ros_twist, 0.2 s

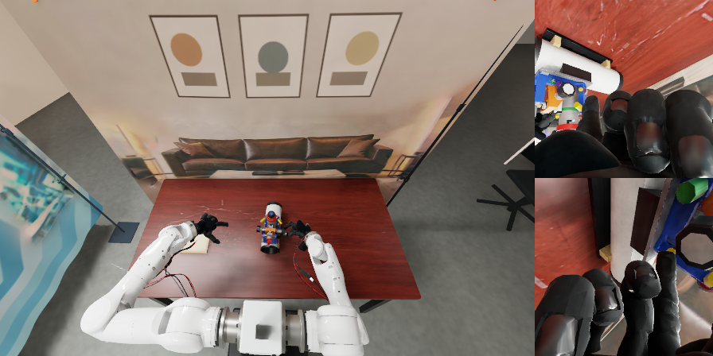R 462 -88 165, -12 95 -28, -82 6 57, 46, tips -61 -126 167, -33 -178 166, -30 -151 102, -14 -149 95, -2 -130 70. L 412 254 246, -14 -40 -91, 94 -34 1, 73, tips -58 112 204, -35 196 198, -1 133 118, 2 131 100, 14 126 83. Camera -71 -30 1282, 63 4 -77, 4 -100 -2

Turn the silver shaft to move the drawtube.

right_twist: {linear: {x: -0.002, y: 0.000, z: 0.002}, angular: {x: 0.03, y: 0.73, z: -0.01}}
right_gripper: {position: 0.048}
right_thumb: {thumb_x: 0.000, thumb_y: 0.000, thumb_z: 0.000}
right_index: {index_x: 0.000, index_y: 0.000, index_z: 0.000}
right_middle: {middle_x: 0.000, middle_y: 0.000, middle_z: 0.000}
right_ring: {ring_x: 0.000, ring_y: 0.000, ring_z: 0.000}
right_little: {little_x: 0.000, little_y: 0.000, little_z: 0.000}
left_twist: {linear: {x: 0.000, y: 0.000, z: 0.000}, angular: {x: 0.00, y: 0.00, z: 0.00}}
left_gripper: {position: 0.075}
left_thumb: {thumb_x: 0.000, thumb_y: 0.000, thumb_z: 0.000}
left_index: {index_x: 0.000, index_y: 0.000, index_z: 0.000}
left_middle: {middle_x: 0.000, middle_y: 0.000, middle_z: 0.000}
left_ring: {ring_x: 0.000, ring_y: 0.000, ring_z: 0.000}
left_little: {little_x: 0.000, little_y: 0.000, little_z: 0.000}
